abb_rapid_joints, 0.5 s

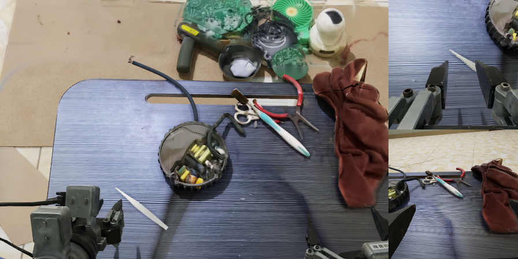R joints -102 70 29 128 17 -11 2, 414 -196 103, 95 18 -27, 17 -98 -3, 101. L joints 72 -51 -10 -134 -77 42 -58, 421 166 75, 70 -12 -71, -3 -99 14, 31. Camera 112 18 929, 47 2 -88, 4 -100 0
T_ROB_R: MoveAbsJ [-102.1,70.2,28.8,128.0,17.4,-11.0,2.4], vmax, fine, tool0;
T_ROB_R: g_MoveTo 101.4;
T_ROB_L: MoveAbsJ [71.5,-51.3,-9.9,-133.9,-77.0,42.2,-57.8], vmax, fine, tool0;
T_ROB_L: g_MoveTo 30.6;

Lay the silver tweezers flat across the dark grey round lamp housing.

T_ROB_L: MoveAbsJ [36.1,-46.3,17.5,-126.6,-114.3,17.5,-87.8], vmax, fine, tool0;
T_ROB_L: g_MoveTo 29.6;
